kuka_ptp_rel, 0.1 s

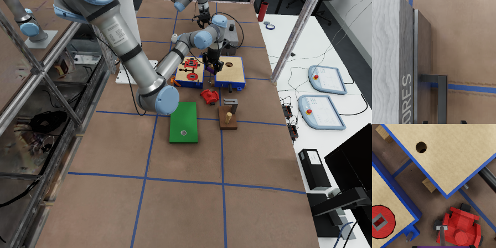R joints 45 -50 99 -104 122 6, 520 -175 189, -1 0 -100, 76 -65 -1, 65. L joints -47 -96 -107 -111 -110 31, 503 420 116, 24 0 -97, -97 -2 -24, 42. Camera 421 -1147 986, -3 58 -82, 100 6 1

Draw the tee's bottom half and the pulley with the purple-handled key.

R: PTP_REL {A1 -0.29, A2 0.23, A3 -0.09, A4 -0.02, A5 -0.17, A6 -0.31}
R: GRIP(24.1)
L: GRIP(41.6)
